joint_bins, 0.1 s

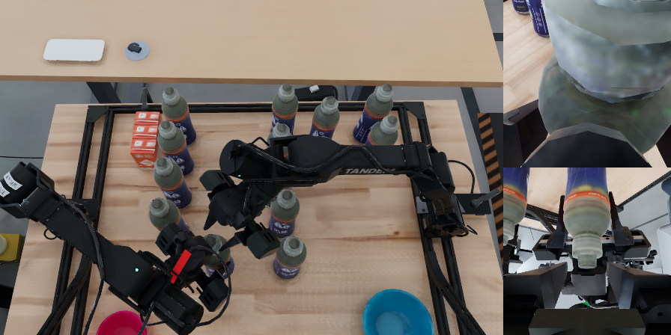R joints 2 118 124 -50 -25 -22, -94 79 287, -46 63 -63, -82 -58 1, 48. L joints -35 98 78 -54 -49 -69, -103 91 187, 50 -58 -64, -76 -65 0, 64. Camera -293 4 1018, 42 1 -91, -1 -100 -1

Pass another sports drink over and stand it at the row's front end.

128 127 128 127 128 128 154 128 128 128 128 128 128 74
